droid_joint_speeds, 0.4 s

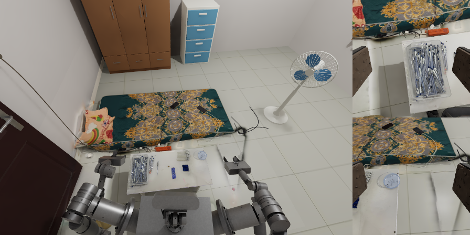R joints 64 -104 -70 -130 34 52 -14, 393 -409 398, 81 9 -59, 10 -99 -1, 78. L joints 93 113 -85 -137 7 93 -11, 372 436 408, 59 -1 -81, -1 -100 0, 78. Camera -87 4 1498, 62 1 -79, 3 -100 1

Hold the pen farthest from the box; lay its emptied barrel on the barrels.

[0.59, 0.14, -0.64, 0.73, 0.51, -0.20, -0.58, 0.00, 0.00, -0.01, -0.02, 0.00, -0.02, 0.00, 0.00, 0.00]
